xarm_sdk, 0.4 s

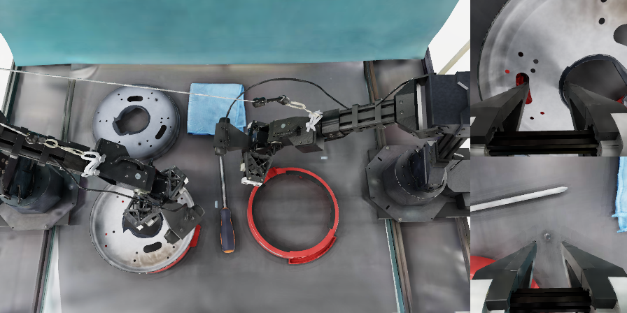R 57 -55 38, 4 30 -95, 99 -13 0, 25. L -58 146 65, 0 0 -100, -72 69 0, 39. Camera -263 -14 958, 34 -2 -94, -2 -100 1
right.set_servo_cartesian([56.8, -54.9, 38.0, 179.8, -17.8, 82.5])
right.set_gripper_position(306)
left.set_servo_cartesian([-58.1, 146.5, 64.6, 180.0, -0.2, -133.8])
left.set_gripper_position(477)

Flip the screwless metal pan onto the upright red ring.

right.set_servo_cartesian([57.0, -55.1, 37.9, 179.9, -17.8, 82.6])
right.set_gripper_position(296)
left.set_servo_cartesian([-59.7, 145.5, 64.2, 181.9, -0.5, -135.2])
left.set_gripper_position(0)
